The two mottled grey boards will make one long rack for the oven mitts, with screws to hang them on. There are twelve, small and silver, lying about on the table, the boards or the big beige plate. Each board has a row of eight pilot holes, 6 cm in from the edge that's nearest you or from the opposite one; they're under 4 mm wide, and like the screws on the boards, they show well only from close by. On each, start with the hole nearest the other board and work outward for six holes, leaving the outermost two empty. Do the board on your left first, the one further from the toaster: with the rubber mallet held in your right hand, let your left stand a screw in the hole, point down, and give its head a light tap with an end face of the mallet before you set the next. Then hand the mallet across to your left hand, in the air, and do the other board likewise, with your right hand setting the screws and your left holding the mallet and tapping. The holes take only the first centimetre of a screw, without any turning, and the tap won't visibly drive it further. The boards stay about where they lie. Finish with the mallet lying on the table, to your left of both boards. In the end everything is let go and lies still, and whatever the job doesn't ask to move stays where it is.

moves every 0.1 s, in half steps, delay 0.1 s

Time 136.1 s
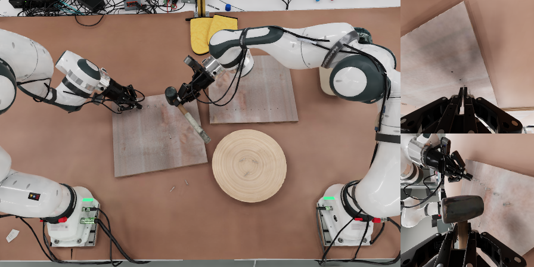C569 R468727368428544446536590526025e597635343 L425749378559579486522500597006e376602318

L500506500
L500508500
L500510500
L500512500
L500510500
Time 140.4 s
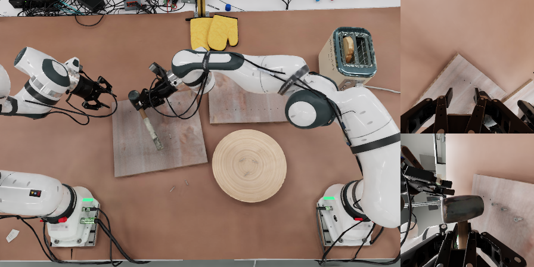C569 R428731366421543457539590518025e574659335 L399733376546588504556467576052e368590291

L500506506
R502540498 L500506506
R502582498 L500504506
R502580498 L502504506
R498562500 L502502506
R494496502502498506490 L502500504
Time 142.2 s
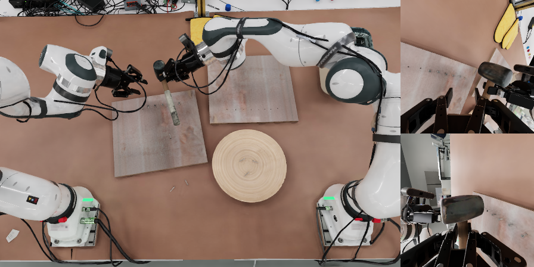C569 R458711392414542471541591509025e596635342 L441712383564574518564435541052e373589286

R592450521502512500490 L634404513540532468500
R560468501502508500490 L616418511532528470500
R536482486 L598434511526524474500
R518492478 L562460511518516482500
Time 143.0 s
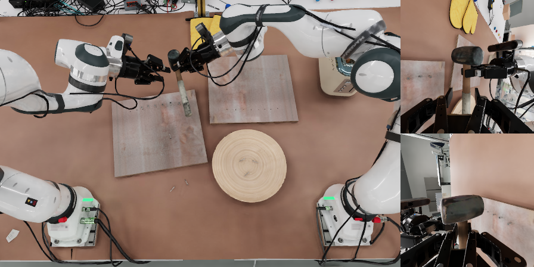C569 R468706395413543475542590507025e604625340 L462699385578560518558420516052e375590287

R510492496 L510488502506500492500
R508494498 L508490502504500494500
R504496498 L504494500
hold
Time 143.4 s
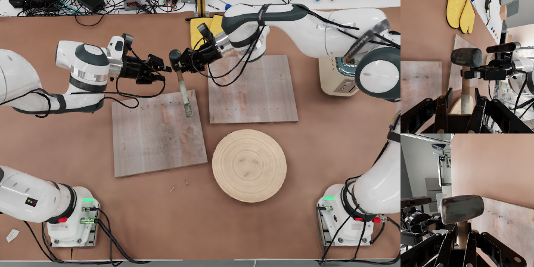C569 R470705394413543476542590508025e605623339 L463698386579558519556418514052e375590287

hold
R496502502
R496502504
R496502504
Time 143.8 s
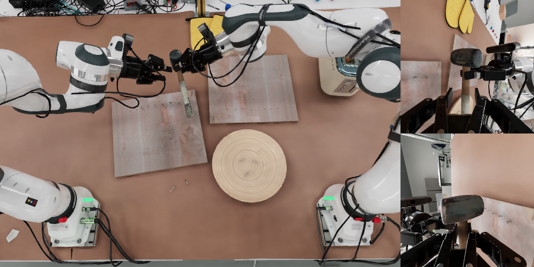C569 R470705394413543476542590508025e605623339 L463697386580558519556418514052e375590287

R496502504
R496502504
R496502504
R496502504
R496502504 L512506502
R496502504 L524514504
R496502504 L542526510
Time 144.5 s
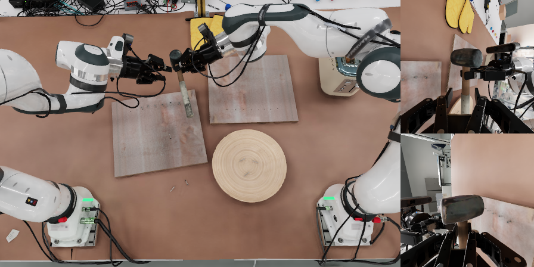C569 R470705394413543476542590508025e605623339 L464697385580557519555418514052e376590288

R496502504 L556540515502500504500
R496502504 L560550521
R496500502 L560552523
L550548522
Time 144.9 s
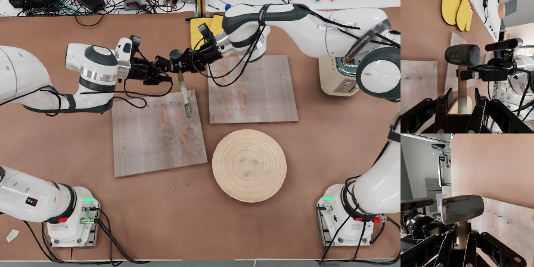C569 R470705394413543476542590508025e605623339 L472701386580557518555418513052e378591293

L540542520
L526530516
L516520512
L508512508
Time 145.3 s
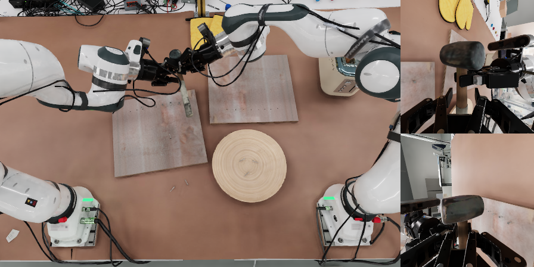C569 R469705394413542476542590508025e605624339 L476705388580557518555418513052e381593298

L504510504
L502508502
L502510502
L502508502500498504460
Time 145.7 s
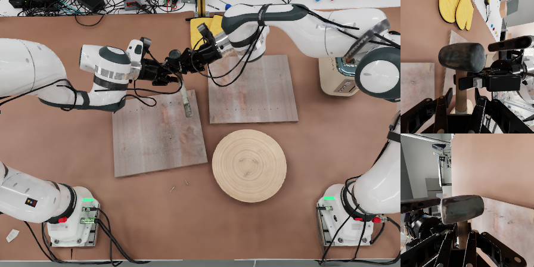C569 R469705394413542476542590508025e605624339 L476705388580557519556418513052e381594299

L500504502500498502460
L498502502500498500460
L496502504500498500467
L500498502498500498475
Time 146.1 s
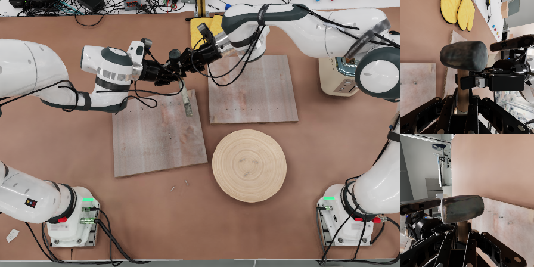C569 R469705394413542476542590508025e605624339 L477706388579559519557419513026e382594299

L500498502498500498475
L500498502498500498475
hold
hold
hold
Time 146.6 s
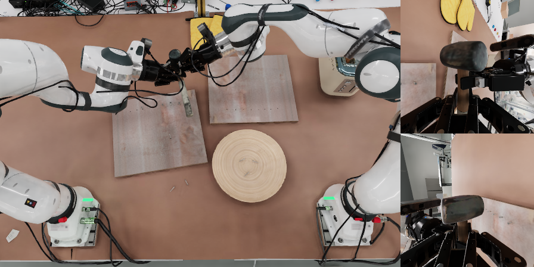C569 R469705394413542476542590508025e605624339 L477706388579559519557419513026e382594299

hold
hold
hold
hold
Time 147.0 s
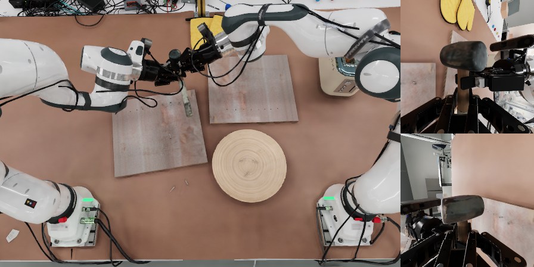C569 R469705394413543476542590508025e605624339 L477706388579558519556419514026e382594299

hold
hold
R502502498500498500529
R502502498500498500529
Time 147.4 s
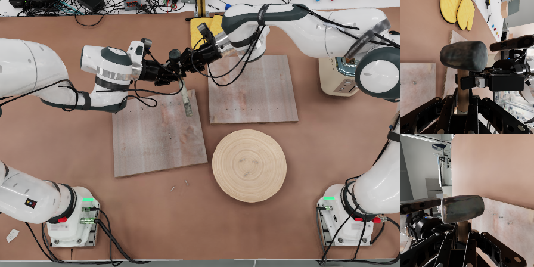C569 R469705394413543476542590508025e605624339 L477706388579558519556419514026e382594300

R502502498500498500529
R502502500500500500519
R504504504500500500505 L500492500
R504504504 L500490498
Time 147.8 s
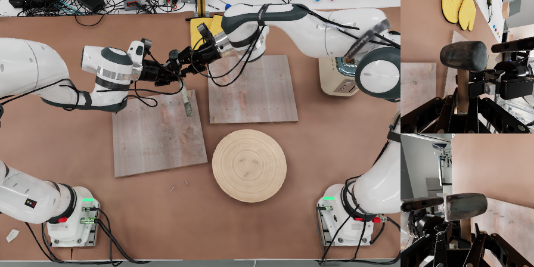C569 R469704394413542476541591508054e605624339 L476707389579558519556419515026e382594300

R504504504 L500492496
R504504504 L498494496
R504504504 L498494494
R504504502 L498494494
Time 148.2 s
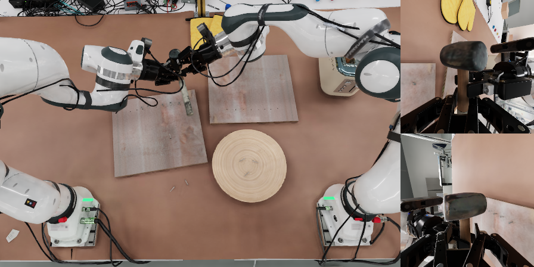C569 R469704394413542476541591508054e605624339 L477707389579558519556419515026e382594300

R502504500 L498494494
L498494494
L496494496
L496496496
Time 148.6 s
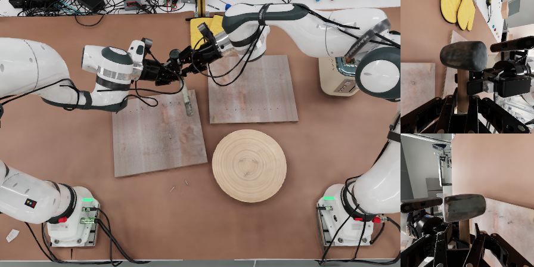C569 R469704394413542476541591508054e605624339 L477706389579558519556418515026e382594300

R516496504 L494498498
R532488508 L494500496
R556476515 L494502496
R576466517 L496504494
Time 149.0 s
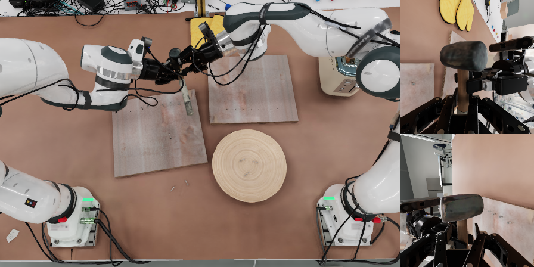C569 R471704396412541476541591508054e607623339 L477705389579558519556418514026e382594300

R580462513 L496504494
R578460507 L496504494
R556460481514496494500 L484502508500510500490
R534462458524492492500 L472500520500522500490
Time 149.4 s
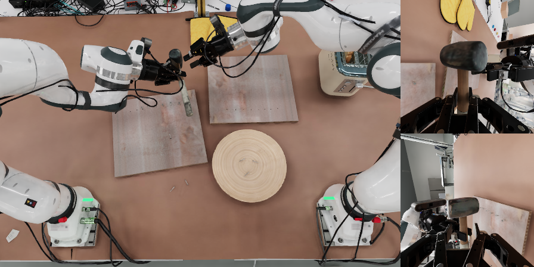C569 R482699400412540476539592508054e612619337 L476706388579559518557419513026e381594300

R521454426542484492500 L452498532498536498490
R517448406556480491500 L436500543498546496490
R519444388572474493500 L428506529496546496490
R525444376580472493500 L430516513496544494490
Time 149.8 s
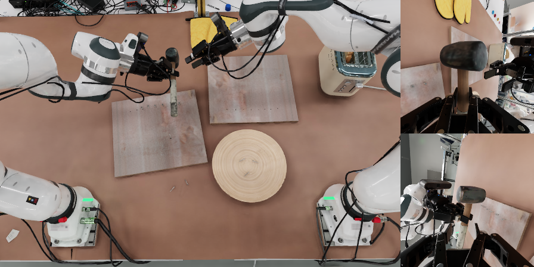C569 R482692390414545476536587534054e613611329 L466705390581559500559420499026e378594302

R527454364584470497500 L442530477496534496490
R529466358584470501500 L452538450498528494490
R527490354578468503494 L467538440500522494490
R525508356574466505494 L469534434500516496490
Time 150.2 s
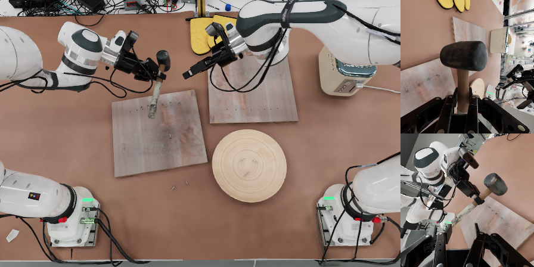C569 R481685369416551480522566572053e614600313 L456708384580558487558419493026e375594304

R517528358566462509493 L478522456500510496490
R509540362562460513500 L488506478502506496490
R499556366552458514500 L494494494504504496490
R489568368546458514500 L498490502504502496490
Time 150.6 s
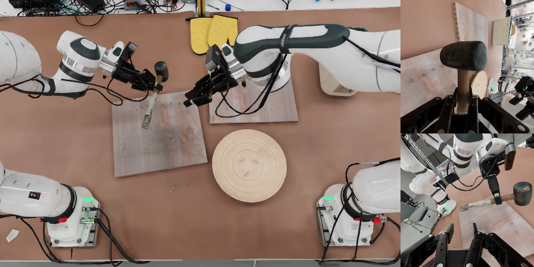C569 R480689346417551476498540591046e612595302 L454712378579558483558419492026e374594303

R479582370538456514500 L500490504
R469594370532454514500 L500494504
R457606372526452512495e455546586 L500496504
R449618376520450512495e441564605 L500498504
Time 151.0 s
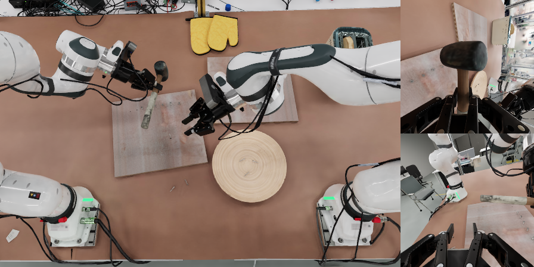C569 R478701325422551465472521594046e609597305 L453711378580558483557419490026e374594303

R445628385518450508495 L502498504
R441634393518450506500 L504498502
R439630407516454506500 L506500502
R439624415516456506500 L506500502
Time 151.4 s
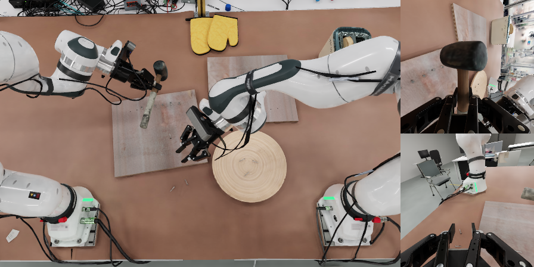C569 R473719306432553449446511583041e600606317 L453711378580558483557418490026e374594303

R443616427516460506500 L506500502
R447606438516464504500 L506500502
R450596448514470504500 L506500502
R454590456514476504500 L504500504
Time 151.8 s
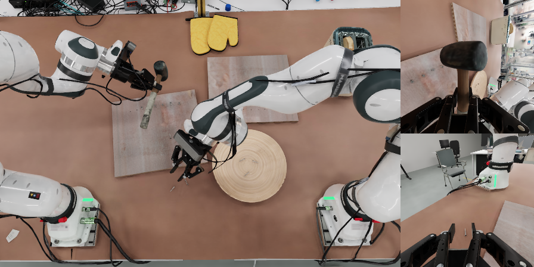C569 R468736294443555439429505570041e589619325 L453711378580558483557418489026e374594303

R462580472512482504500 L502500504
R470574484510488502500 L502500504
R478562496506494502500
R484554504
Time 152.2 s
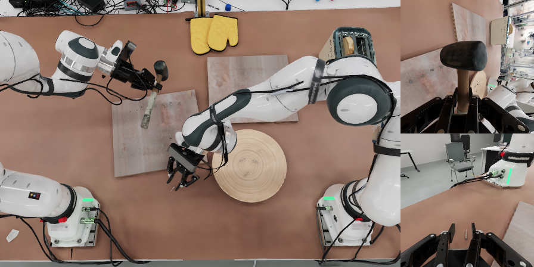C569 R464746289448557436423502564041e582627326 L453711378580557483556418490026e374594303

R486542506
R488534506
R488522506
R490514504
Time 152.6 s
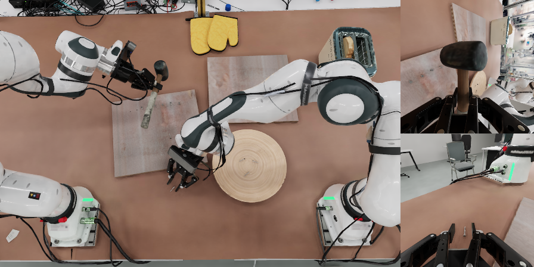C569 R464751289447556436423501564041e580631328 L454711378580557483556418490026e374594303

R490508504
R492508502506502498500
R492508502506502498500
R492508502
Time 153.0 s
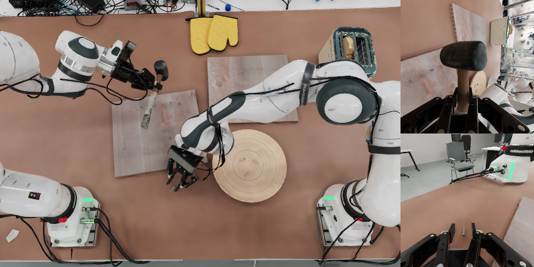C569 R464751290447556436423501564041e579632328 L454711378580557483556418490026e374594303

R494506500
R496504500
hold
hold
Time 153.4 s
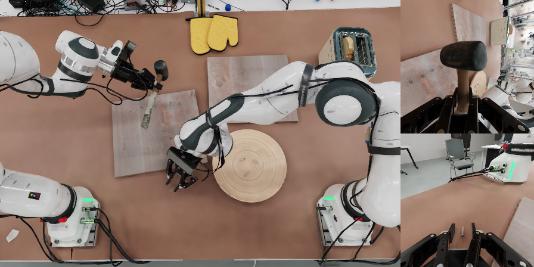C569 R463752289447558438423499564041e579632328 L454711378580557483556418490026e374594303

hold
hold
hold
hold
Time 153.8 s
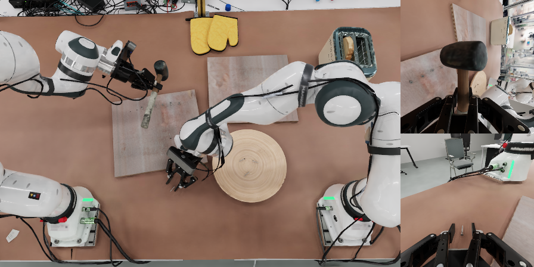C569 R463752290447558438424500565041e578632327 L454711378580557483556418490026e374594303

hold
R502502500498500500493
R506506500500500500493
R508508500500502500489
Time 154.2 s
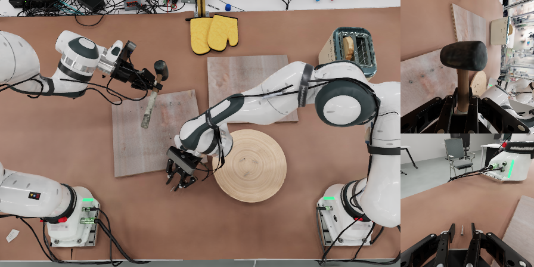C569 R463753290447558438424500565034e578632328 L454711378580557483556418490026e374594303

R510512502500502500495
R510508502
R508504500
R508500502
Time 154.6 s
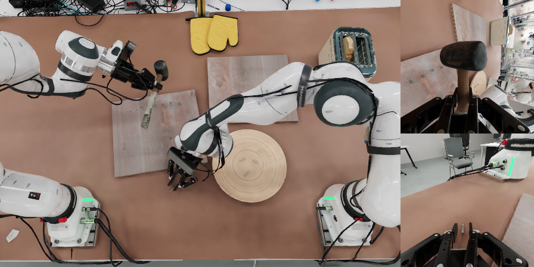C569 R463754290447558438424501565029e578633328 L454711378580557483556418490026e374594303

R506498502
R506498502
R506498502
R506498502
R506498500
R506498498
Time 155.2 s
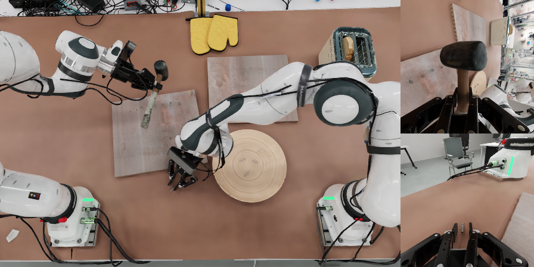C569 R464754290447558438424501566029e578633328 L454711378580557483556418490026e374594303

R504496496
R502496496
R500496496
hold
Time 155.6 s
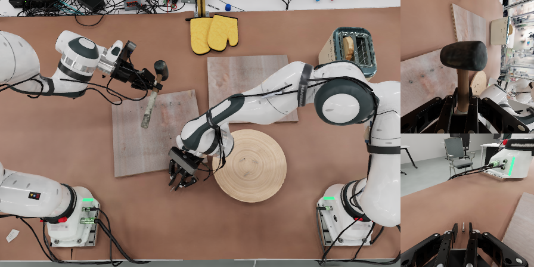C569 R464754290447558438424500565029e579633329 L454711378580557483556418490026e374594303

hold
hold
R500500502500500500489
R502504502500500500489
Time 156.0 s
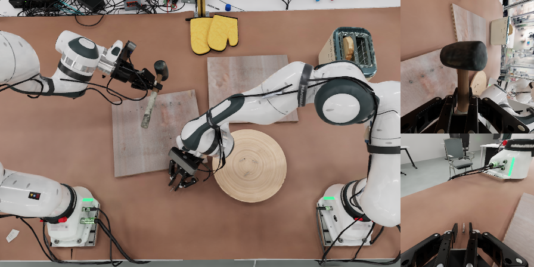C569 R464754290447558438424500565028e579633329 L454711378580557483556418490026e374594303

R502506502500500500490
R502510502
R500514500
R500516500
